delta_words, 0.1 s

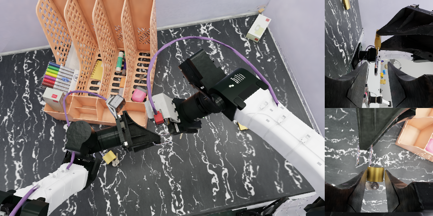R 22 582 157, -67 71 -21, -28 2 96, 31. L -24 597 132, 95 4 30, 4 -100 2, 34. Camera 753, -1 94 34, 100 1 0

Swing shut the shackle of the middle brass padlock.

R right 0 tipaway 0 close 31 L right 0 tipaway 0 close 34
